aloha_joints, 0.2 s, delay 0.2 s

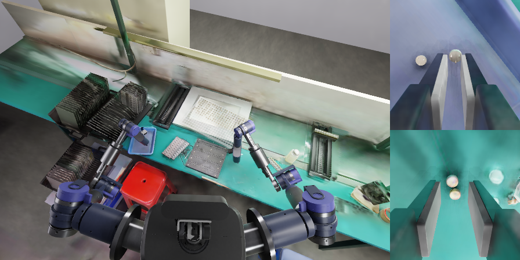R joints 135 -74 -111 -78 22 121 -51, 478 -281 26, -2 -16 -99, 99 -14 1, 21. L joints 55 78 -76 -84 -24 99 9, 576 347 39, 20 -17 -96, -65 -76 0, 10. Camera -119 6 1272, 54 0 -84, 3 -100 2
[0.966, 1.358, -1.322, -1.474, -0.426, 1.726, 0.156, 0.11, 2.356, -1.296, -1.934, -1.368, 0.389, 2.108, -0.896, 0.23]

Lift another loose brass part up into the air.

[0.977, 1.359, -1.321, -1.460, -0.421, 1.702, 0.161, 0.27, 2.349, -1.296, -1.936, -1.359, 0.387, 2.093, -0.898, 0.03]
